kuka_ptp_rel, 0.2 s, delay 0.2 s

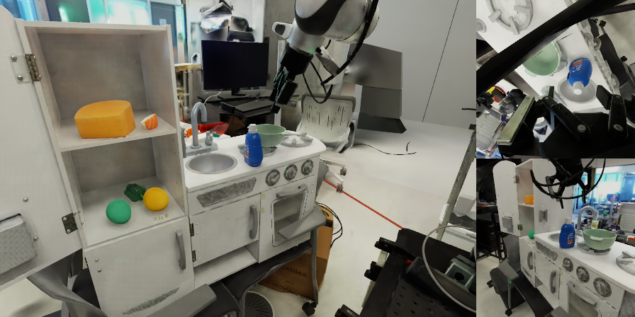R joints -6 17 -3 -105 11 144 -60, 716 -101 448, 42 4 -91, -62 74 -25, 71. Camera 273 515 606, 63 -67 -40, -73 -69 0

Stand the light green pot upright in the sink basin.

PTP_REL {A1 -0.78, A2 0.83, A3 -0.04, A4 1.26, A5 -0.05, A6 -1.29, A7 -0.78}
GRIP(71.6)
